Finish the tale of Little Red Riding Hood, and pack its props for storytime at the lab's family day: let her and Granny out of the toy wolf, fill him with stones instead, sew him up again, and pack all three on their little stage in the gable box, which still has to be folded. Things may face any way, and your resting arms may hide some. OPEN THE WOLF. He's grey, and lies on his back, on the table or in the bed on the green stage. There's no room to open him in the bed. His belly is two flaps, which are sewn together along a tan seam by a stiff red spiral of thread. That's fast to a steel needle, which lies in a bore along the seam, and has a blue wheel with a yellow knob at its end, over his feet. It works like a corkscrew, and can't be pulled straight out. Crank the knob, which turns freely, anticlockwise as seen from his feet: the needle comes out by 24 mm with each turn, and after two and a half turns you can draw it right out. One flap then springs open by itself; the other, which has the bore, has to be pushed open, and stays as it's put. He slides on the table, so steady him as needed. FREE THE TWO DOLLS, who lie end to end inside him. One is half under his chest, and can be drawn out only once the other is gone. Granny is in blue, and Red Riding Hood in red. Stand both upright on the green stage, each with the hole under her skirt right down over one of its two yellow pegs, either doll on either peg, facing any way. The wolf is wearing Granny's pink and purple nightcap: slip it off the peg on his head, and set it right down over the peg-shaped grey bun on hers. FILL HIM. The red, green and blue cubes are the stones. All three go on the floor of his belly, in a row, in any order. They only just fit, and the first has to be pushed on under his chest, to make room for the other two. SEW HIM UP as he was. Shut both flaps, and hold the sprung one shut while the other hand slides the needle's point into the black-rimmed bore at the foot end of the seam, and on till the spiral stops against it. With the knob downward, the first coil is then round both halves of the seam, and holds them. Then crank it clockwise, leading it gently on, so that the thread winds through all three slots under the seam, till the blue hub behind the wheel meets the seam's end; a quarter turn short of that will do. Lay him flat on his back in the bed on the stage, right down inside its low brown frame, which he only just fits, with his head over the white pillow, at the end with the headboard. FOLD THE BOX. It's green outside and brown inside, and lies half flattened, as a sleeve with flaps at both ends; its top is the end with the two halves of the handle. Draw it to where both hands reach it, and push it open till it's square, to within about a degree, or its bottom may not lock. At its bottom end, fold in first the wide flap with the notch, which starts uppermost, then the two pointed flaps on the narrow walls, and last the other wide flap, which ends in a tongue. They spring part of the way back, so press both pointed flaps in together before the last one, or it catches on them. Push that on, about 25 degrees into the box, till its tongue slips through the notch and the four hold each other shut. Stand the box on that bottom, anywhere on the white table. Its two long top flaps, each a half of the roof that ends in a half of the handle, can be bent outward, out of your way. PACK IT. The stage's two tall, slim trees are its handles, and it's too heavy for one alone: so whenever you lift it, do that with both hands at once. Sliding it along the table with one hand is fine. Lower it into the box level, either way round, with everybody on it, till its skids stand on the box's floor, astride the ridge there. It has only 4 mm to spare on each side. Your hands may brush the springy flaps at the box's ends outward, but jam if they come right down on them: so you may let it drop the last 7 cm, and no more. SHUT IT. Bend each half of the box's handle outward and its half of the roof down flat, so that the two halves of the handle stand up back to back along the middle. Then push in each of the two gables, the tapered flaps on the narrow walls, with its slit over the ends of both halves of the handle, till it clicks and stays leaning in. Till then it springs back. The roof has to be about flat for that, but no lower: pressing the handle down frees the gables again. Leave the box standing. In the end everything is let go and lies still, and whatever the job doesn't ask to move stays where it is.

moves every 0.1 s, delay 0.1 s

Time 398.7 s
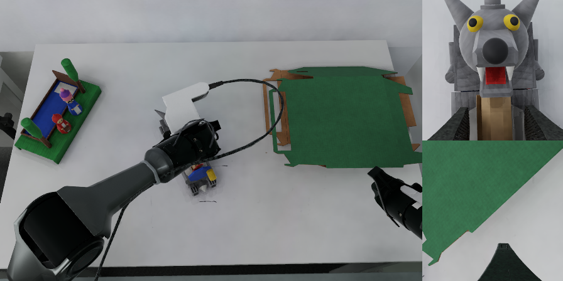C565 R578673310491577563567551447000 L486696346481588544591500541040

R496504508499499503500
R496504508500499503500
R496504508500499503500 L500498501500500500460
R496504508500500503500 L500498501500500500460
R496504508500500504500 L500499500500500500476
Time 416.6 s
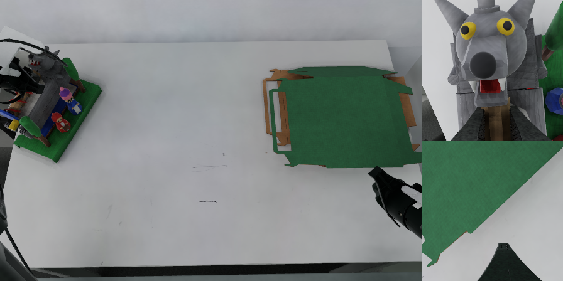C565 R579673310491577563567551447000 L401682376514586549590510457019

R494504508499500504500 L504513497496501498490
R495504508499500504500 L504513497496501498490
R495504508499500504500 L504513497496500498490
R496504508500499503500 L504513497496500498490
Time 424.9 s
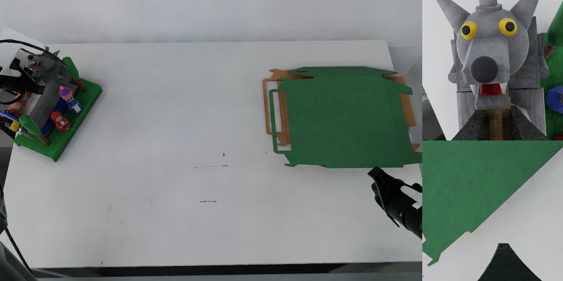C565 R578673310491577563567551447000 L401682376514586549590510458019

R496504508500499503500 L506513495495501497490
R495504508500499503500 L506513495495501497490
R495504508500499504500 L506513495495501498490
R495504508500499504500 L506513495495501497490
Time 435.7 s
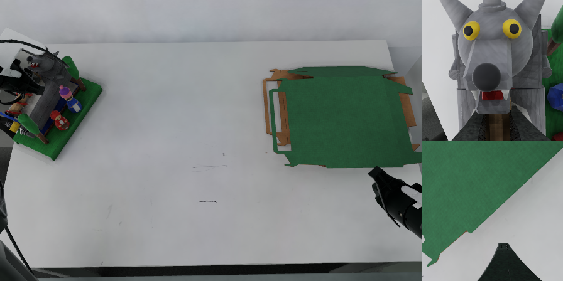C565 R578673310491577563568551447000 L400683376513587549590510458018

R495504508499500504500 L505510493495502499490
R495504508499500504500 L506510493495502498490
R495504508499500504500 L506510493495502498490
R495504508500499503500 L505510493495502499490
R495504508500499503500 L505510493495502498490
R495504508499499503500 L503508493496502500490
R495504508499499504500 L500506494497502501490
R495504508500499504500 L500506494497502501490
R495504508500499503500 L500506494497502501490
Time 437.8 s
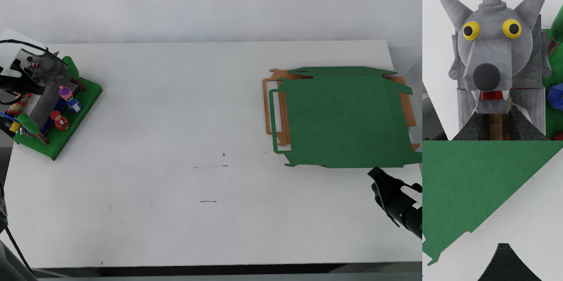C565 R578673310491577563568551447000 L400683376512587549590511458018

R496504508500500504500 L500505495497501500490
R495504508500499504500 L500505496
R495504508499499503500 L500505496
R495504508499499503500 L500505495497501500490
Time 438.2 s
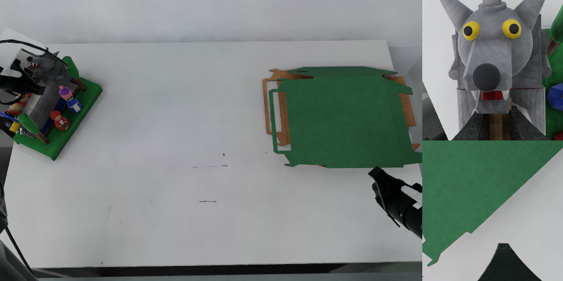C565 R578673310491577563567551447000 L400683376512587549590511458018

R495504508499500504500 L500505495497501500490
R495504508500500504500 L500505495497502500490
R495504508500500503500 L500505495497502500490
R496504508499500503500 L500505495497501500490
R496504508499500503500 L500505496
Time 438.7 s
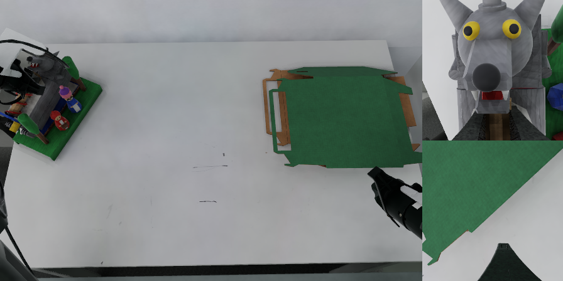C565 R578673310491577563568551447000 L400683376512587549590511458018

R496504508500499503500 L500505496
R496504508500499503500 L500505495497501500490
R496504508500499503500 L500505495497502500490
R496504508500499504500 L500505495497502500490
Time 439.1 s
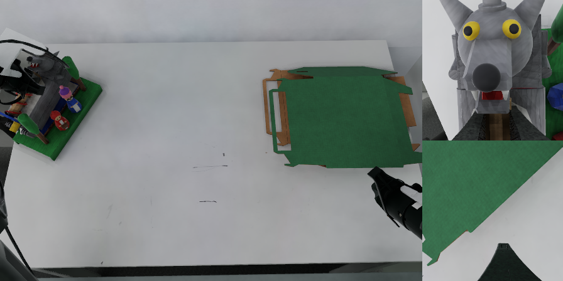C565 R578673309491577563568551447000 L400683376512587548590511458018

R496504508500500504500 L500505495497501500490
R495504508500499504500 L500505496
R495504508499500504500 L500505496
R495505508499500504500 L500505495497501500490
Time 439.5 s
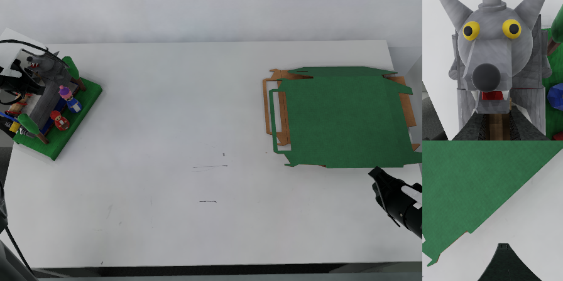C565 R579673310491577563568551447000 L400683376512587548590511458018

R495504508499500504500 L504498501499504501490
R495504508500499503500 L507491507501507502490
R495504508500499503500 L509493506500508502490
R495505508499499503500 L511497504498508501490
R495505508499499504500 L514499503497508500490
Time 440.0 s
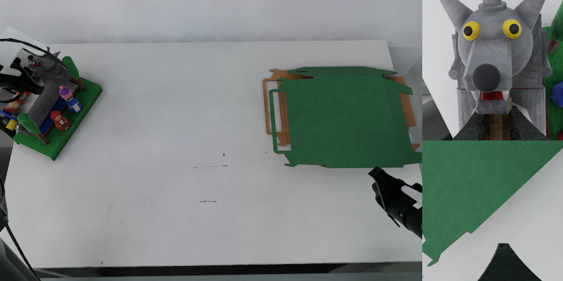C565 R578673310491577563567551447000 L400683377512587548587513453018

R495504508499500504500 L514500502497507499490
R495504508500500503500 L514500502497505498490
R495504508500500503500 L514501501498503498490
R496504508499499503500 L514501500498503497490
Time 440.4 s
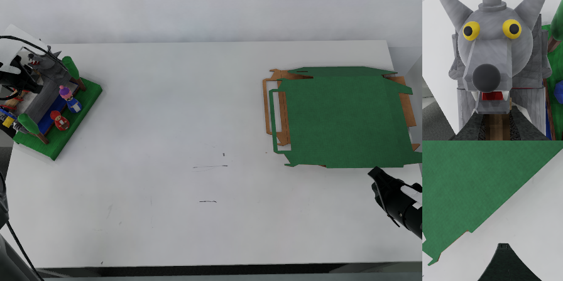C565 R578673310491577563568551447000 L400682378512588546585515449018

R496504508500499503500 L514501500498502497490
R496504508500499503500 L514501500498502497490
R496504508500500503500 L514501500498502497490
R496504508499500503500 L514501500498502497490
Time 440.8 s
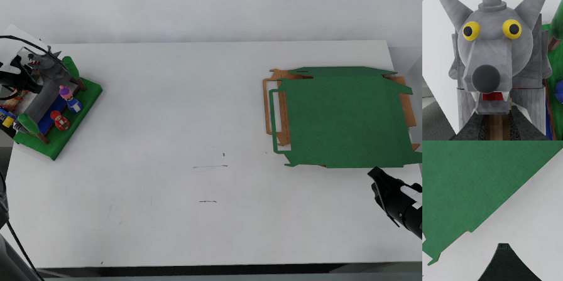C565 R578673310491577563568551447000 L400683378512588546585515449018

R496504508500500504500 L514501500498502497490
R496504508500500503500 L514501500498502497490
R496504508500500503500 L515500500499502497490
R496504508500499504500 L515500500499502497490
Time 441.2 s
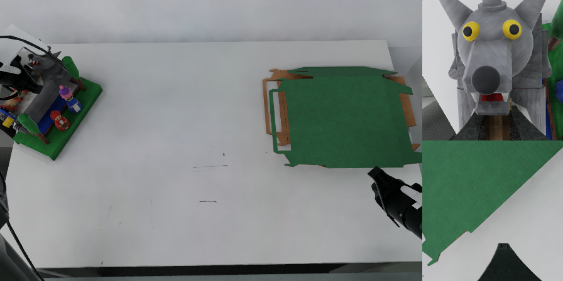C565 R578673310491577563567551447000 L400683378512588546585515449018

R496504508500499503500 L515501501498502497490
R496504508500499503500 L515501500498502497490
R495504508499500504500 L515500500498502497490
R495504508499500504500 L515500500499502497490
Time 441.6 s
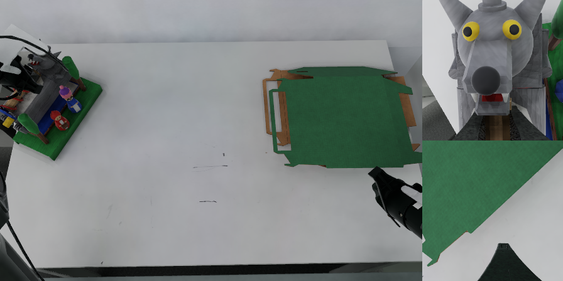C565 R579673310491577563568551447000 L400683378512588546585515449018

R495504508499500504500 L515500500499502496490
R495504508500499503500 L514500501499502496490
R495504508500499503500 L515500500499502497490
R495504508499499503500 L515500501499502497490
R495505508499499504500 L515500501499502496490
R495504508499499504500 L515500500498502496490
R495504508500499503500 L515500500499502496490
R495504508500500503500 L515500501499502497490
R495504508500500504500 L514500501499502497490
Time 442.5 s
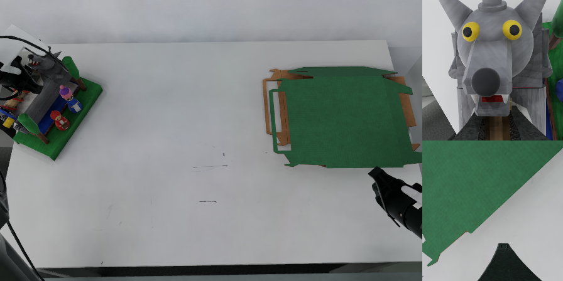C565 R578673310491577563568551447000 L400683378512588546585515449018

R495504508499500504500 L515500500499502496490
R496504508499500503500 L513499500499502497490
R496504508499500504500 L512499500499502498490
R496504508500499503500 L512499500499502497490
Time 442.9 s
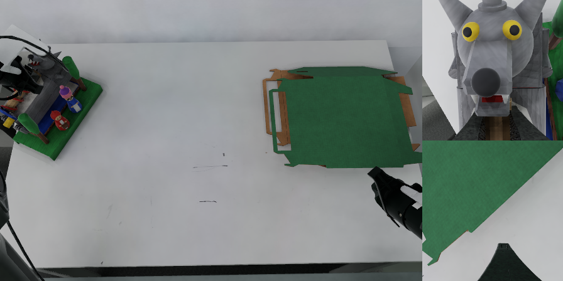C565 R578673310491577563568551447000 L400683378512588546585515449018

R496504508500499503500 L512499500499502497490
R496504508500499503500 L513499500499502497490
R496504508500500504500 L512499500499502497490
R495504508499500504500 L512499500499502497490
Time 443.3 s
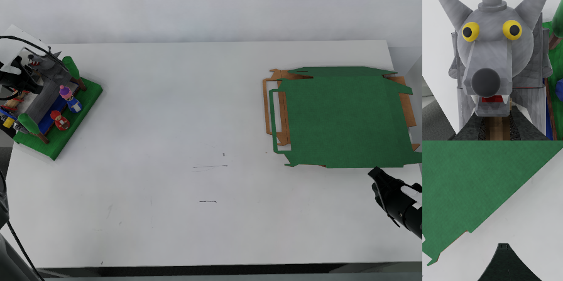C565 R578673310491577563568551447000 L400683378512588546585515449018

R495504508499500504500 L512499500499502497490
R495504508500500504500 L512499500499502497490
R495504508500499504500 L512499500499502497490
R495504508499499504500 L512499500499502498490
R495504508499499504500 L510499500
R495504508500500504500 L507498500
R495504508500500504500 L505497500
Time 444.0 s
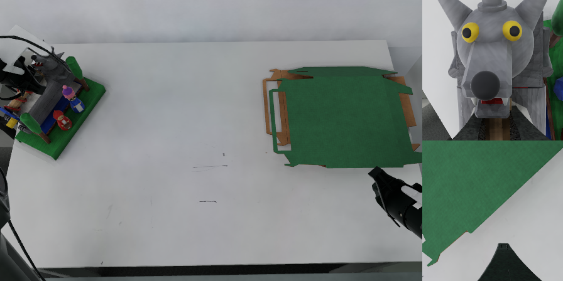C565 R579673310491577563568551447000 L402683378513589544584514447018

R495504508500500504500 L504497500
R495504508499499504500 L504498500
R495504508499500504500 L504497500
R495504508499500504500 L504497500
R495504508500500504500 L504497500
R495504508500499503500 L504497500
R495504508500499503500 L504497500
R495504508499499504500 L503498500
R495504508499499504500 L501498501
R495504508499499503500 L500498501
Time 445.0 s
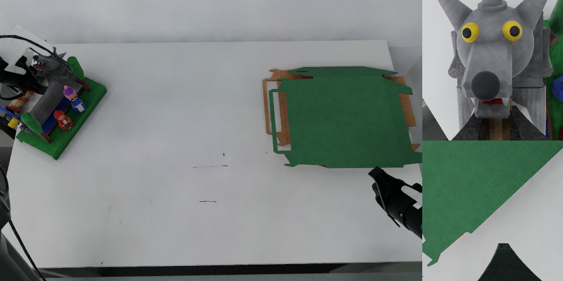C565 R579673310491577563568551447000 L403683378514589544583514446018

R495504508500500504500 L500498501
R494504508500500504500 L500498501
R495504508500500504500 L500498501
R495504508499500504500 L491481507507497501490
R495504508499500503500 L482465514512495504490
R495504508499500504500 L481469508509493504490
R496504508500499503500 L481473502506491504490
R496504508500499503500 L480475499504490505490
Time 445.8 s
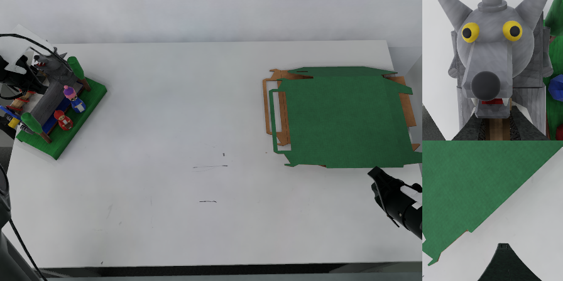C565 R578673309491577563567551447000 L403683378514589543583512446018

R496504508500499503500 L480475499505491505490
R496504508500500504500 L479476498505492505490
R495504508500500504500 L479478497504492505490
R495504508500499504500 L479479496503491505490
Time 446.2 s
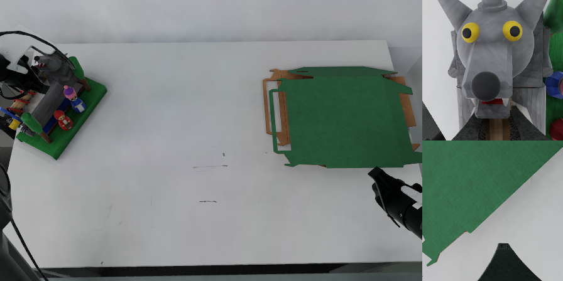C565 R578673309491577563568551447000 L404683376512591540585511448018

R495504508500499504500 L478480495503491505490
R495504508500499504500 L478481494503491505490
R495504508499500504500 L478480497504492505490
R495505508499500504500 L478475504508493505490
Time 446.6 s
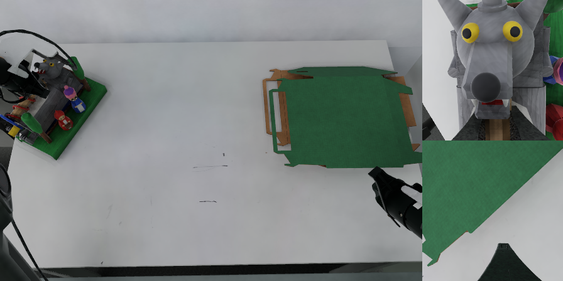C565 R578673310491577563568551447000 L403685372510594534587508451018

R495505508499500504500 L479473507510494505490
R495504508499499503500 L479472509511495505490
R495504508500499503500 L479471509511495506490
R495504508500499503500 L479471509511494506490
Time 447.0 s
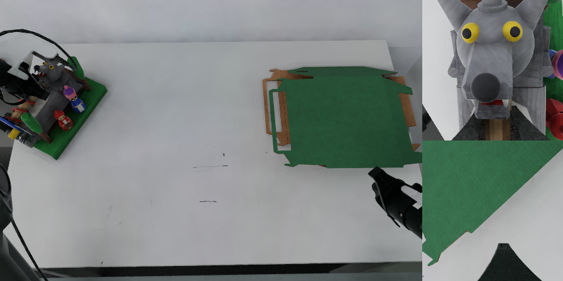C565 R578673310491577563567551447000 L403686371510594532587507451018

R495504508499500503500 L479471509511494505490
R495505508499500503500 L479471510511494505490
R496504508499500503500 L479471509511494505490
R497504508500500503500 L479471509511494505490
R496504508500499503500 L479471510511494505490
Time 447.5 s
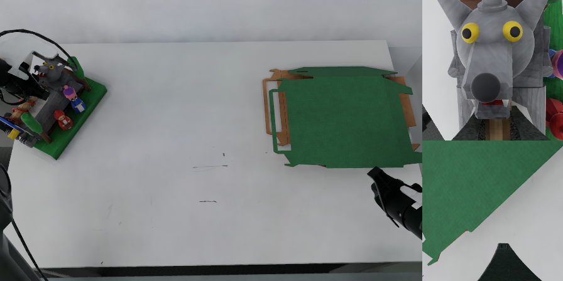C565 R578673309491577563567551447000 L403686371510594532587507451018

R496504508500499503500 L479471510511494505490
R496504508500499503500 L479471509511494505490
R496504508500500504500 L479471509511494505490
R496504508500500504500 L479471509511494505490
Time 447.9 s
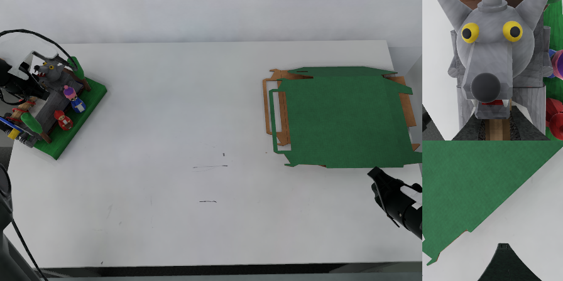C565 R578673309491577563568551447000 L403686371510594532587507451018

R496504508500500504500 L479471510511494505490
R495504508500499504500 L479471510511494505490
R495504508500499504500 L481473509511495505490
R495504508500499503500 L481473509510495505490
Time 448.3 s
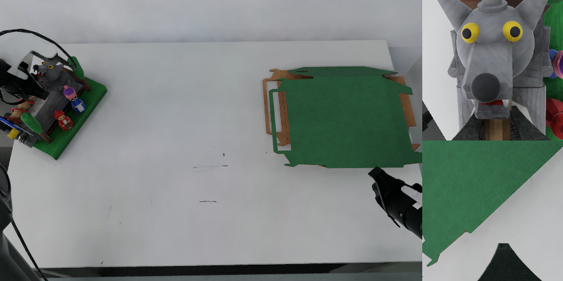C565 R579673310491577563567551447000 L403685371510594532587507452018

R495504508499499503500 L481474509510496505490
R495504508499499504500 L482475508510496505490
R495504508500500504500 L482475508510496505490
R495504508500500503500 L482475508510496505490
R495504508499500504500 L482476508509496505490
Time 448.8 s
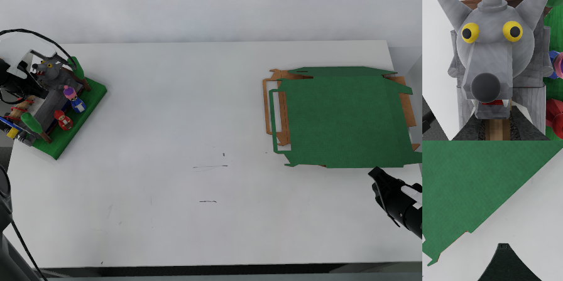C565 R578673310491577563568551447000 L403684372509594533587508452018

R495504508499500504500 L482477508509496504490
R496504508500500503500 L485480507508496504490
R496504508500499503500 L488482507507497503490
R496504508500499503500 L489482507507497503490
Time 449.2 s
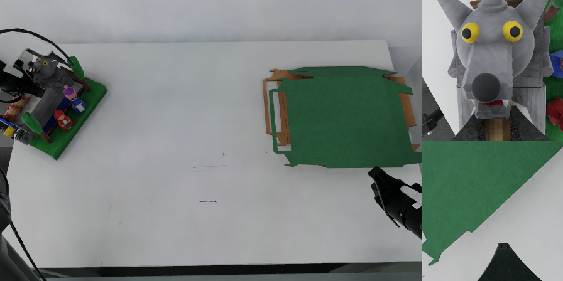C565 R578673310491577563567551447000 L401683372508593535588510453018

R496504508500499503500 L489483506507497503490
R496504508500500503500 L489483506507497503490
R496504508499500503500 L489483506507497503490
R496504508499500504500 L489484506506497503490
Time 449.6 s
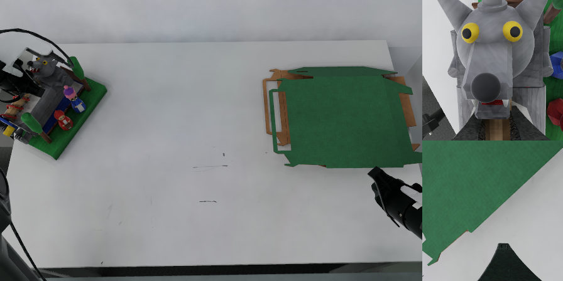C565 R578673310491577563568551447000 L401682372507593536588511454018

R496504508500499503500 L489485506506497503490
R496504508500499503500 L491487505505498502490
R496504508500499503500 L492488505505498502490
R496504508500500504500 L492488505505498502490
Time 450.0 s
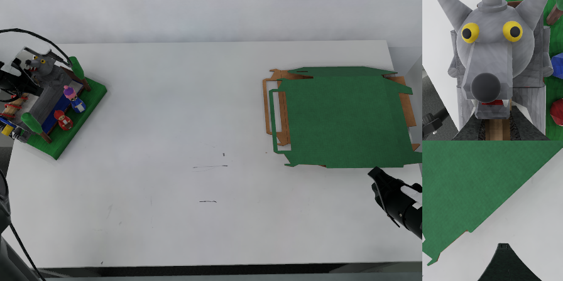C565 R578673310491577563568551447000 L400682372507593537588512454018

R495504508500500504500 L493488505505498502490
R495504508500500504500 L493488505504498502490
R495504508500500504500 L493489505504498502490
R495504508500500504500 L493489505504498502490
R495504508500500504500 L493490505504498502490
R495504508500500504500 L493490505504498502490
R496503507500500503500 L493490505504499502490
